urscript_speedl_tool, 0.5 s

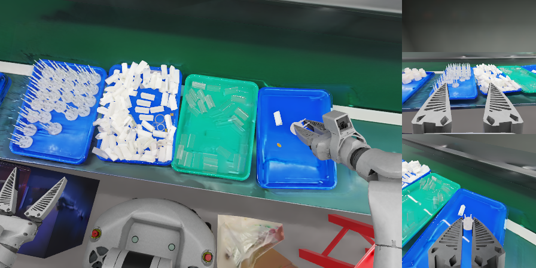R 316 860 228, -24 82 53, 91 0 41, 27. L -417 775 66, 18 37 91, 98 -1 -19, 119. Camera 947, 1 97 23, 100 -1 0

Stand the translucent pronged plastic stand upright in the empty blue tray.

speedl(in_tool([-0.018, 0.000, 0.028, 0.00, 0.00, 0.00]), a=5) # right
rq_move(210) # right
speedl(in_tool([0.000, 0.000, 0.000, 0.00, 0.00, 0.00]), a=5) # left
rq_move(3) # left
